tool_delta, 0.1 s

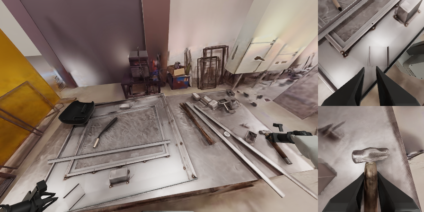R 867 737 419, 5 87 49, 100 0 -9, 29. L -532 666 62, 30 85 43, 82 0 -57, 28. Base. Camera 750, -1 67 74, 100 1 0

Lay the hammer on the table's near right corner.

R501501501500501500471 L489495491500497502499 B500500500
